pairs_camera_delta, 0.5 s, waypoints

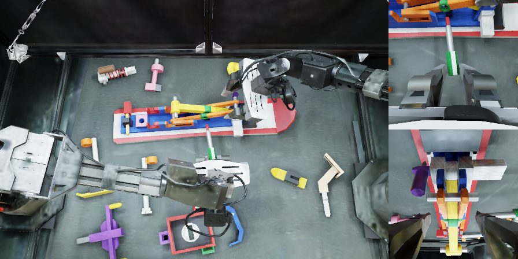R 84 -62 817, -48 34 81, 5 93 -36, 54. L 46 73 791, 3 -16 99, 100 -5 -4, 19. Camera 849, -4 -35 -94

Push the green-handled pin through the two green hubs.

R: position x=+0 y=-2 z=-4 rotation rx=+0.2 ry=-0.5 rz=+0.3 | L: position x=-2 y=-6 z=-4 rotation rx=+0.1 ry=+0.3 rz=-0.2 grip=-19
